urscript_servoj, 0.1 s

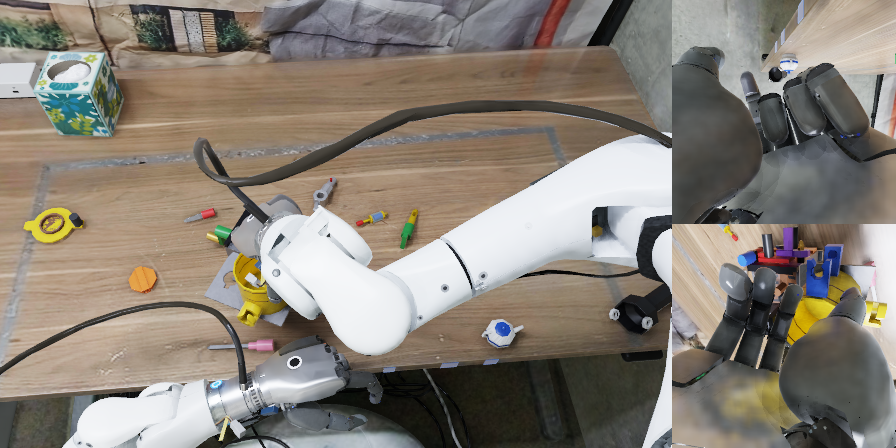R joints 25 -31 -108 -140 -46 -70 67, 401 52 183, -10 23 -97, 95 32 -2, 73, tips -64 121 240, -62 214 239, -92 134 186, -105 129 163, -107 127 139. L joints 64 39 35 -99 53 -46 13, 236 -73 65, -7 -63 -77, 70 -58 41, 22, tips -70 145 218, -69 178 218, -36 153 135, -15 153 131, 1 157 123. Camera 23 -17 876, 55 -3 -84, -5 -100 0
servoj([0.4320, -0.5346, -1.8766, -2.4431, -0.8037, -1.2173, 1.1688]) # right
rq_move(59) # right
set_thumb([-0.064, 0.121, 0.240]) # right
set_index([-0.062, 0.214, 0.239]) # right
set_middle([-0.092, 0.134, 0.186]) # right
set_ring([-0.105, 0.129, 0.163]) # right
set_little([-0.107, 0.127, 0.139]) # right
servoj([1.1130, 0.6783, 0.6157, -1.7282, 0.9171, -0.7987, 0.2337]) # left
rq_move(197) # left
set_thumb([-0.070, 0.145, 0.218]) # left
set_index([-0.069, 0.178, 0.218]) # left
set_middle([-0.036, 0.153, 0.135]) # left
set_ring([-0.015, 0.153, 0.131]) # left
set_little([0.001, 0.157, 0.123]) # left

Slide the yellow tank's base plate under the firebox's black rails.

servoj([0.4120, -0.5210, -1.8727, -2.4186, -0.8108, -1.2255, 1.1457]) # right
rq_move(176) # right
set_ring([-0.105, 0.129, 0.162]) # right
rq_move(193) # left
set_index([-0.068, 0.177, 0.218]) # left
